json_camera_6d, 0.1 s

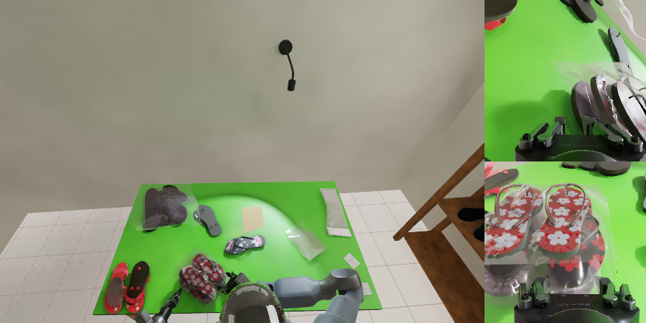R -115 611 1193, -66 17 73, 56 -55 62, 66. L -312 639 1138, 18 -16 97, 72 -65 -24, 24. Camera 1300, -1 -70 -71
{"right": {"position": [-0.115, 0.611, 1.193], "rotation": [-0.504, -0.822, -0.266, 0.560, -0.545, 0.624], "gripper": 0.066}, "left": {"position": [-0.312, 0.639, 1.138], "rotation": [-0.666, -0.746, 0.001, 0.725, -0.647, -0.237], "gripper": 0.024}}

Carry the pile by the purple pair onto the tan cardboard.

{"right": {"position": [-0.112, 0.616, 1.196], "rotation": [-0.505, -0.823, -0.259, 0.560, -0.541, 0.628], "gripper": 0.026}, "left": {"position": [-0.311, 0.640, 1.135], "rotation": [-0.727, -0.687, 0.010, 0.663, -0.705, -0.254], "gripper": 0.030}}
